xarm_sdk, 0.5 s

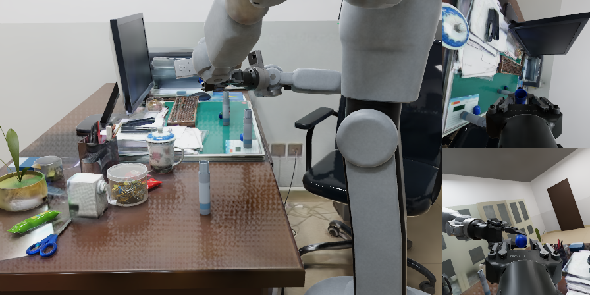R 455 52 250, 41 90 13, 88 -35 -34, 43. L 462 55 248, 47 -81 -34, 26 -24 94, 27. Camera -62 1186 488, 36 -87 -34, -92 -38 -1
right.set_servo_cartesian([455.3, 52.3, 249.7, -69.3, -69.0, -43.8])
right.set_gripper_position(356)
left.set_servo_cartesian([462.1, 54.7, 248.0, 109.9, 5.4, 32.2])
left.set_gripper_position(227)

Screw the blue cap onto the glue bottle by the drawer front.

right.set_servo_cartesian([457.4, 53.0, 249.2, -69.3, -68.9, -43.8])
right.set_gripper_position(0)
left.set_servo_cartesian([462.2, 54.7, 248.0, 109.9, 5.4, 32.1])
left.set_gripper_position(366)
